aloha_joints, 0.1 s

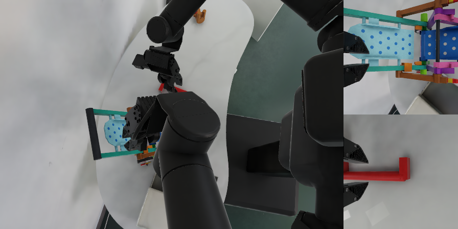R joints -99 -33 134 -83 179 35 -52, 378 -182 58, -26 0 -97, -19 -98 5, 35. L joints 35 156 48 -121 16 17 -62, 461 106 343, 38 19 -91, -45 89 0, 19. Camera 329 160 963, 5 -23 -97, -98 -21 0
[0.613, 2.723, 0.834, -2.109, 0.273, 0.297, -1.078, 0.18, -1.725, -0.570, 2.337, -1.447, 3.125, 0.604, -0.916, 0.32]

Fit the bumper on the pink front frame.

[0.613, 2.723, 0.834, -2.109, 0.273, 0.297, -1.078, 0.18, -1.715, -0.540, 2.375, -1.435, 3.130, 0.587, -0.875, 0.33]
